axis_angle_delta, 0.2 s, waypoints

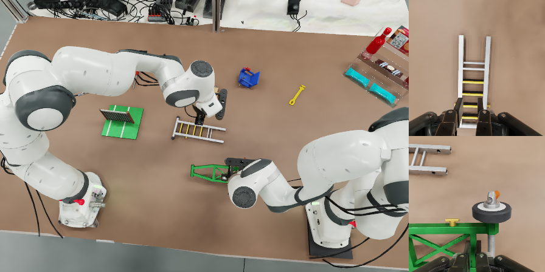R 105 -125 66, 41 -3 -91, -3 -100 2, 9. L 321 40 150, -1 0 -100, -100 7 1, 23. Camera -186 -4 1162, 39 2 -92, 8 -100 1

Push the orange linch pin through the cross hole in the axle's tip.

right position: 10.0 -8.9 2.1; rotation: 0.09 0.99 -0.13 24.2; gripper: 0.0
left position: 0.0 0.3 0.0; rotation: -0.01 0.17 -0.99 1.8; gripper: 2.2
